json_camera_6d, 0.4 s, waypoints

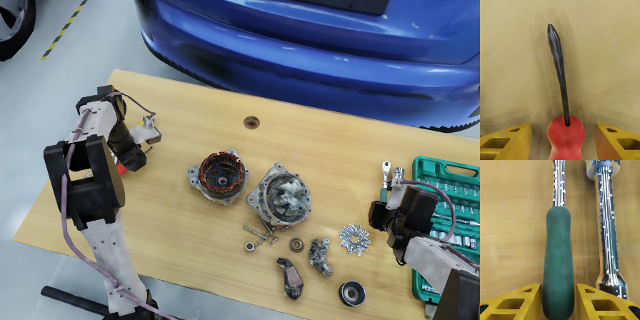R 376 131 837, 16 -14 98, 96 24 -13, 22. L -308 -2 922, 1 48 88, 64 67 -37, 44. Camera 824, 0 -48 -88
{"right": {"position": [0.376, 0.131, 0.837], "rotation": [0.211, -0.961, -0.177, 0.964, 0.235, -0.125], "gripper": 0.022}, "left": {"position": [-0.308, -0.002, 0.922], "rotation": [0.768, -0.566, 0.300, 0.640, 0.671, -0.374], "gripper": 0.044}}

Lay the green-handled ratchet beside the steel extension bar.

{"right": {"position": [0.373, 0.131, 0.838], "rotation": [0.205, -0.963, -0.173, 0.967, 0.227, -0.116], "gripper": 0.000}, "left": {"position": [-0.306, -0.007, 0.917], "rotation": [0.768, -0.579, 0.276, 0.640, 0.675, -0.366], "gripper": 0.043}}
